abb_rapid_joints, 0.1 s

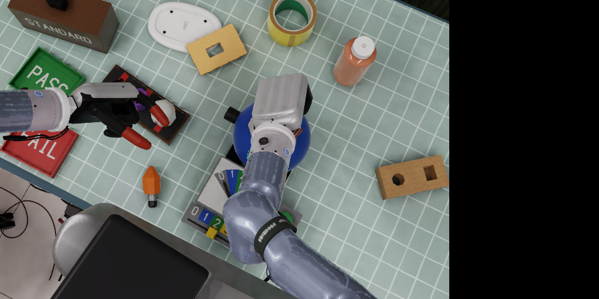R joints 97 -76 24 -86 40 53 -98, 495 6 217, -2 0 -100, 91 42 -1, 46, tips -13 62 148, -28 121 146, -27 76 81, -46 83 80, -63 89 75. L joints -88 -37 36 -110 101 36 -131, 368 161 296, 9 -100 -1, 70 7 -71, 65, tips 14 51 146, 28 131 144, 26 80 79, 43 81 74, 61 89 69. Camera 230 -36 1109, 19 10 -98, 47 -88 0
T_ROB_R: MoveAbsJ [97.0,-76.4,23.9,-86.2,39.5,53.4,-97.8], vmax, fine, tool0;
T_ROB_R: g_MoveTo 45.9;
T_ROB_R: Set_thumb [-13.3,61.7,147.9];
T_ROB_R: Set_index [-28.2,121.2,145.5];
T_ROB_R: Set_middle [-27.3,76.4,81.3];
T_ROB_R: Set_ring [-45.9,82.6,79.6];
T_ROB_R: Set_little [-63.5,88.9,74.8];
T_ROB_L: MoveAbsJ [-88.2,-37.4,36.4,-110.2,100.7,36.4,-131.0], vmax, fine, tool0;
T_ROB_L: g_MoveTo 65.0;
T_ROB_L: Set_thumb [13.8,50.7,146.3];
T_ROB_L: Set_index [27.9,131.0,144.2];
T_ROB_L: Set_middle [25.9,79.6,79.0];
T_ROB_L: Set_ring [43.2,81.5,74.2];
T_ROB_L: Set_little [61.1,89.0,69.1];

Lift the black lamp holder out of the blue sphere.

T_ROB_R: MoveAbsJ [96.4,-77.7,23.6,-85.9,38.0,53.5,-96.8], vmax, fine, tool0;
T_ROB_R: g_MoveTo 52.4;
T_ROB_R: Set_thumb [-13.3,61.9,147.8];
T_ROB_R: Set_index [-28.2,121.0,145.5];
T_ROB_L: g_MoveTo 68.9;
T_ROB_L: Set_thumb [13.8,51.1,146.3];
T_ROB_L: Set_index [27.9,130.7,144.2];
